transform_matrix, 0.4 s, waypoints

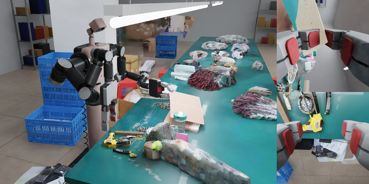R 333 -420 165, -2 1 -100, 2 -100 -1, 106. L 582 154 205, 83 -55 11, -9 5 99, 8. Camera 952 -1615 859, -32 88 -34, 94 34 0
right matrix: 1.000 0.016 -0.024 0.333 0.016 -1.000 0.006 -0.420 -0.024 -0.007 -1.000 0.165; gripper: 0.106
left matrix: 0.548 -0.090 0.832 0.582 0.837 0.055 -0.545 0.154 0.004 0.994 0.106 0.205; gripper: 0.008

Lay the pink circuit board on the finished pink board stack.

right matrix: 1.000 0.016 -0.023 0.334 0.016 -1.000 0.006 -0.418 -0.023 -0.007 -1.000 0.165
left matrix: 0.540 0.137 0.830 0.553 0.842 -0.097 -0.531 0.175 0.008 0.986 -0.168 0.099
